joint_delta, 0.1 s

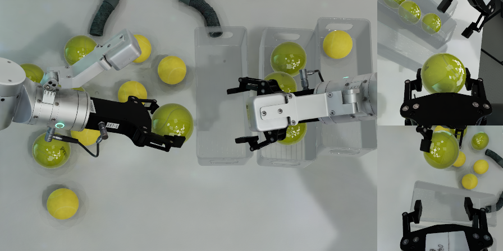R joints 84 42 -88 -73 37 0 59, 523 -78 182, 11 72 -68, 94 16 31, 69. L joints -74 36 78 -64 -66 41 -58, 512 35 165, 0 -85 -53, -82 -30 49, 62. Camera 304 -2 867, 28 1 -96, -1 -100 -1

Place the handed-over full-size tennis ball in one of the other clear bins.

R469461521544507366501501 L501500497499498497502487
